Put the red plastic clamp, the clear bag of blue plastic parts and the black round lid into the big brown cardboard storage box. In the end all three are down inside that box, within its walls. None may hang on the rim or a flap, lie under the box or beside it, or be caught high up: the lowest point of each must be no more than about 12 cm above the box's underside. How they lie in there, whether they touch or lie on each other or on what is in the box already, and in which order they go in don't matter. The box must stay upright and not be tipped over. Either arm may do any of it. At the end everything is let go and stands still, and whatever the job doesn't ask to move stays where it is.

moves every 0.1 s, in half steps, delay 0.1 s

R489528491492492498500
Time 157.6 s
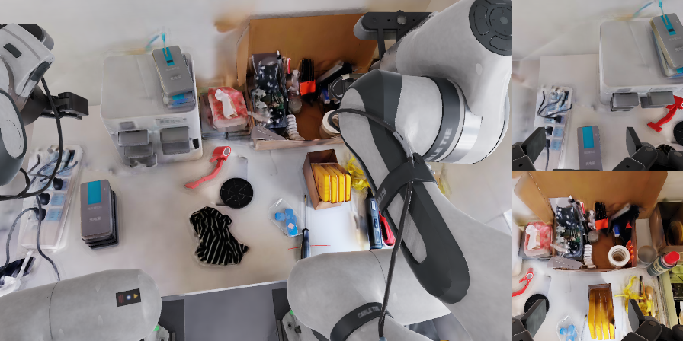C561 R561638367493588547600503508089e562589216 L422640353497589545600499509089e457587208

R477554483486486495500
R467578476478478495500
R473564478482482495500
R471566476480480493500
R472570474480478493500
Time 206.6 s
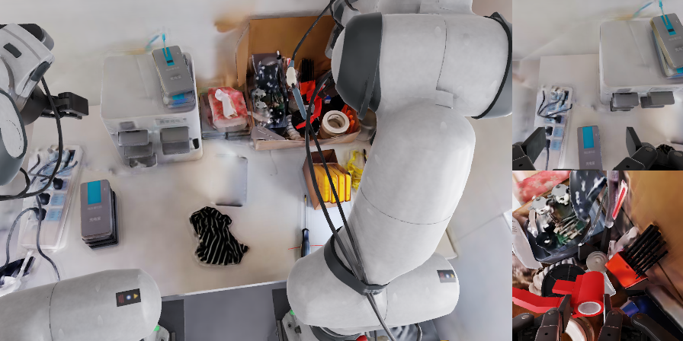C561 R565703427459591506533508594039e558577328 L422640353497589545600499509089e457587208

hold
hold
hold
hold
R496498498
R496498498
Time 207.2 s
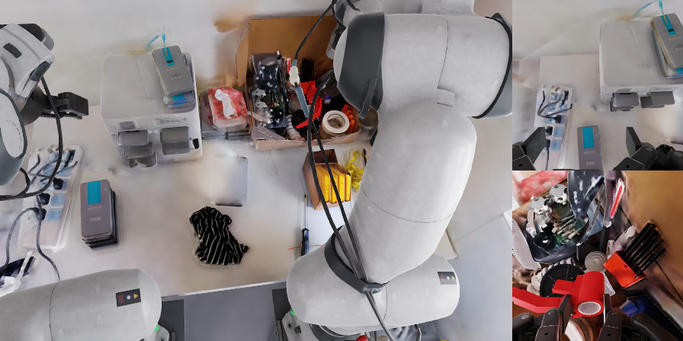C561 R565704427458590506533509594039e558577328 L422640353497589545600499509089e457587208

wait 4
R500504500
R500510500
R500512500
R502518500
R502522500
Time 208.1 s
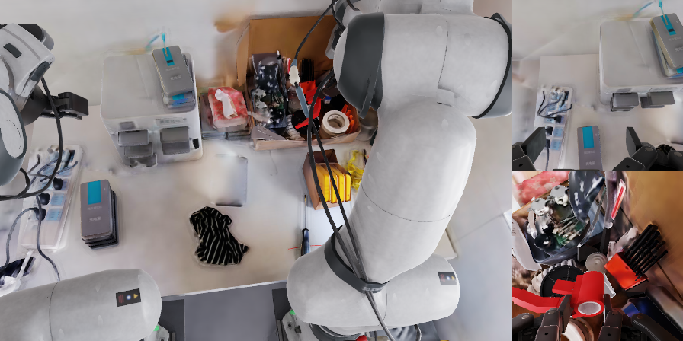C561 R564704427457590506533509594039e559577329 L422640353497589545600499509089e457587208

R502520502
R502522504
R504522506
R503520508
R505522508
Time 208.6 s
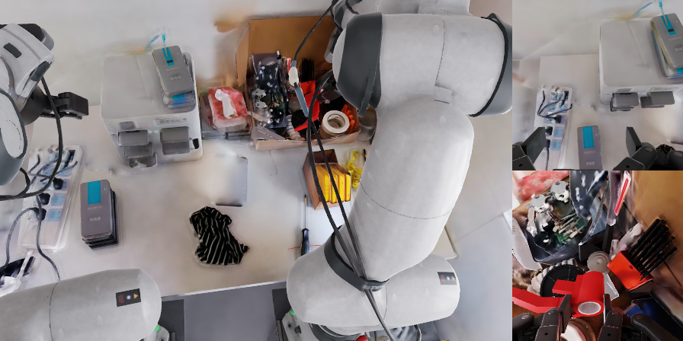C561 R564707426456590505533511594039e559579330 L422640353497589545600499509089e457587208

R505524510
R507522510
R507524510
R507524510
R507522510
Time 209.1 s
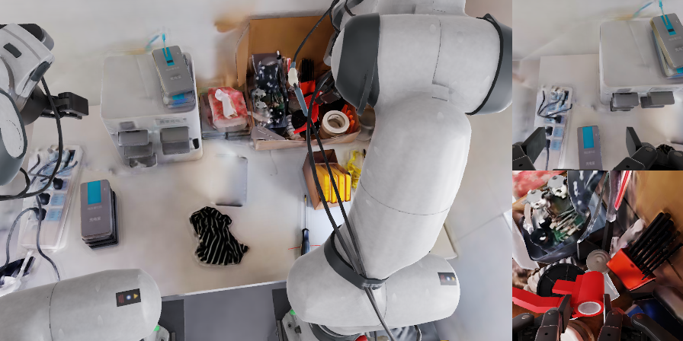C561 R564710426456590505533511594039e559580331 L422640353497589545600499509089e457587208

R505522510
R505524510
R505522510
R507524510
R507524510
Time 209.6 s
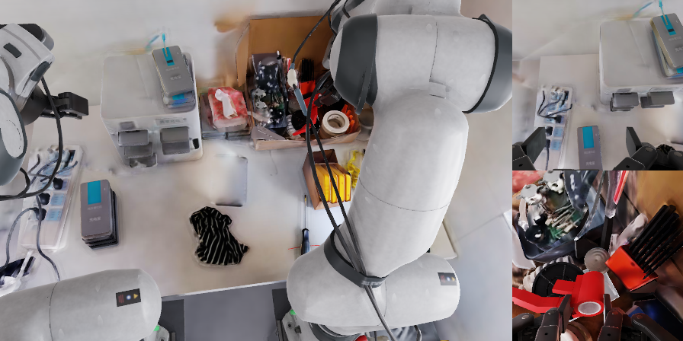C561 R563713426456590505533511594039e559581333 L422640353497589545600499509089e457587208

R507522510
R507522508
R505524510
R505522508
R505518508
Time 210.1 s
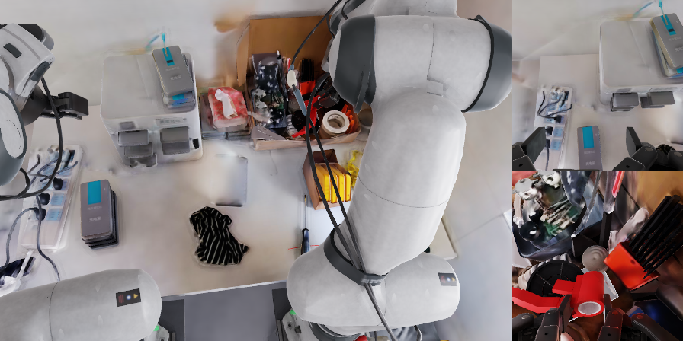C561 R564715427456590505533511594039e559583334 L422640353497589545600499509089e457587208

R508516506
R508516506
R508514506
R508514504
R506514504
R506514502
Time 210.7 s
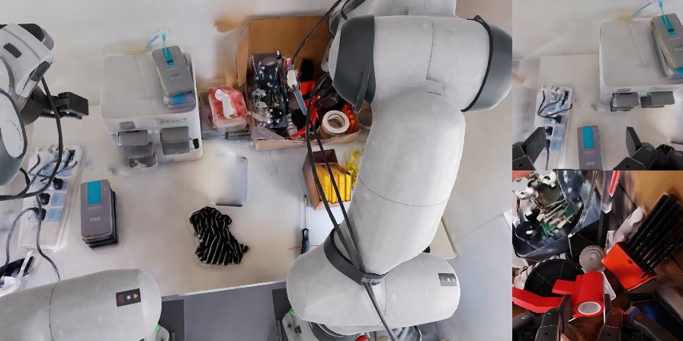C561 R564716428456590506533510594039e559583335 L422640353497589545600499509089e457587208

R504514500
R504514500
R504514498
R504508498500500498514
R502502500500500498514
R502500500500500498514
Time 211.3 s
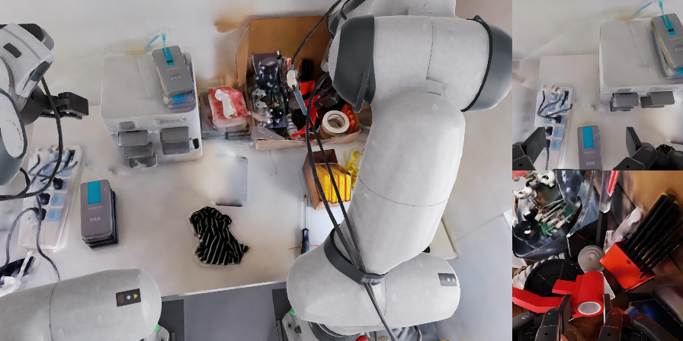C561 R564716428457590506533509594042e559583335 L422640353497589545600499509089e457587208

R500498498500500498507
R500476498
R498456496
R500416492
R503378484
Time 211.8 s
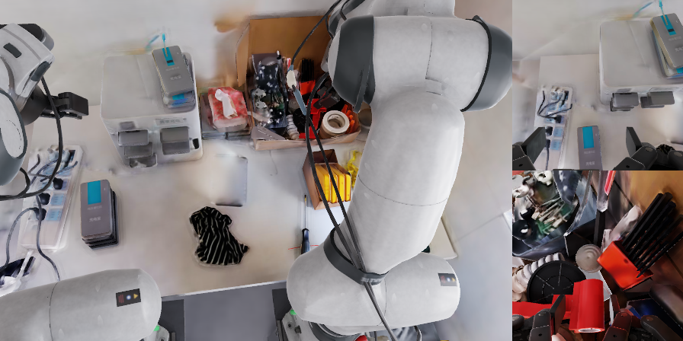C561 R564716429457590507533508594053e559582334 L422640353497589545600499509089e457587208

R510368465495502488500
R517372449493504478500
R522396429492506465500
R519418415491506459500
R517438417493508459500
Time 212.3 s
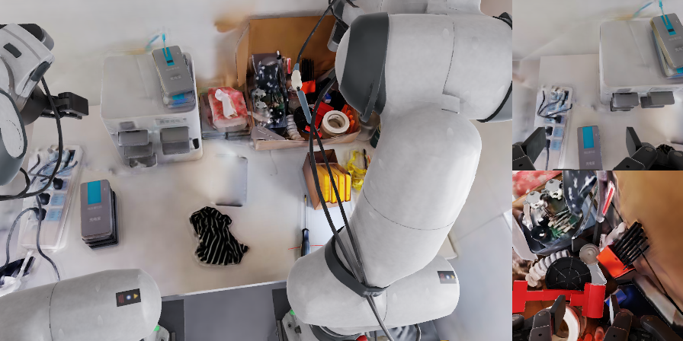C561 R569697427469595507534505594053e558574324 L422640353497589545600499509089e457587208

R517450423494508464500
R510466438497506476500
R505478452499506488500
R502486464500506494500
R504490472500506496500
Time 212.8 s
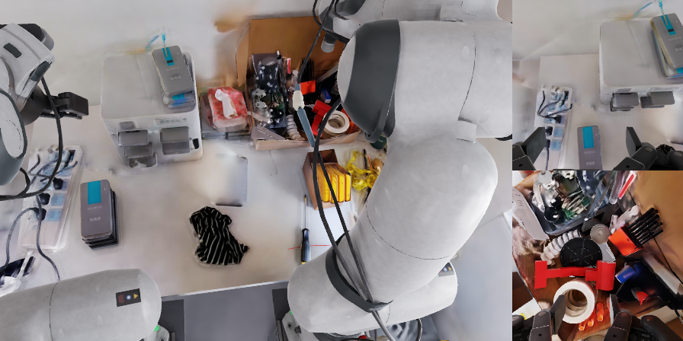C561 R571691420485599505536501593053e556568314 L422640353497589545600499509089e457587208

R502490474498504496500
R499490476
R497488480
R497490486
R499492492
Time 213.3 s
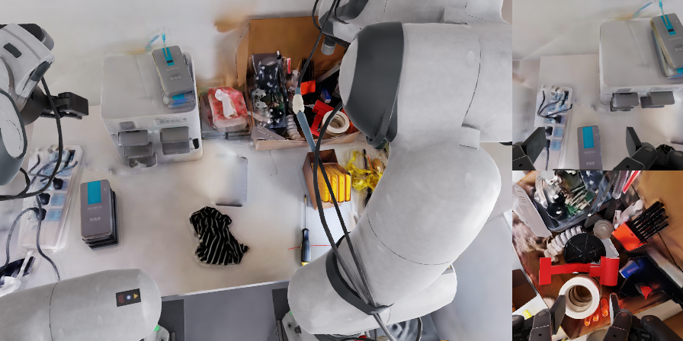C561 R572690418487599504537501593053e555567312 L422640353497589545600499509089e457587208

R500498496
hold
R502504502
R502504504
R502502504
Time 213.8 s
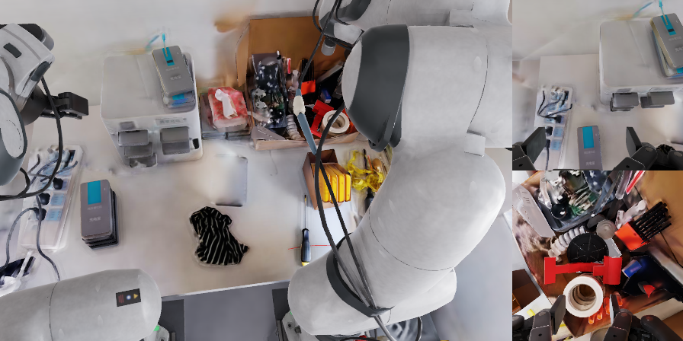C561 R572689416487599504537501593053e556566310 L422640353497589545600499509089e457587208

R502502504
R502502504
R502502504
R502502504
R502502504
R502502504
R502502504
R502502506
R502500506
R502500506
R500500504
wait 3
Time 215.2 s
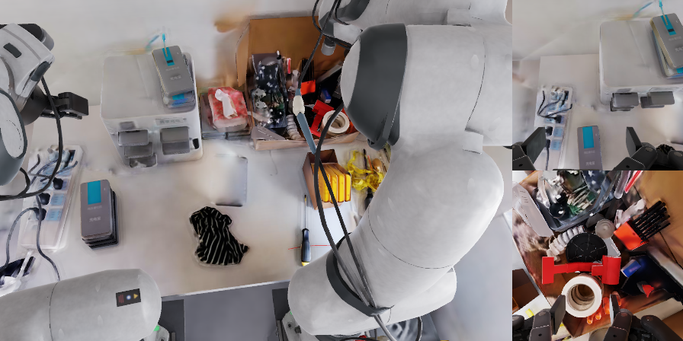C561 R572690417487599504537501593053e555567311 L422640353497589545600499509089e457587208

hold
hold
hold
hold
hold
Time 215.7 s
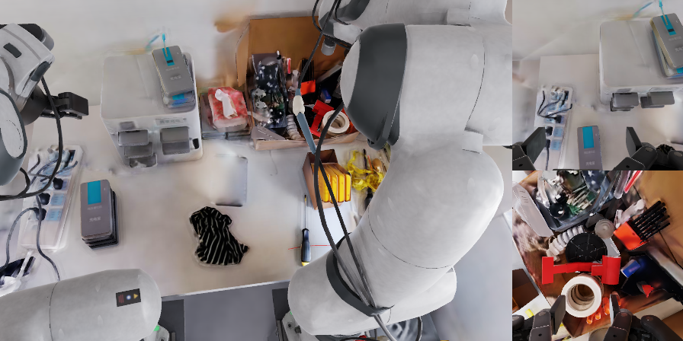C561 R572690417487599504537501593053e555567311 L422640353497589545600499509089e457587208

hold
hold
hold
hold
hold
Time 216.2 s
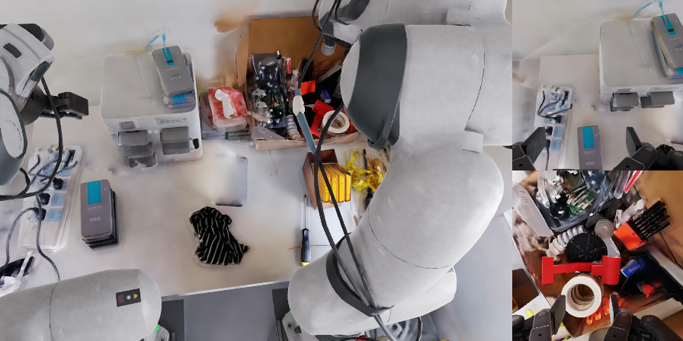C561 R572690417487599504537501593053e555567311 L422640353497589545600499509089e457587208

done
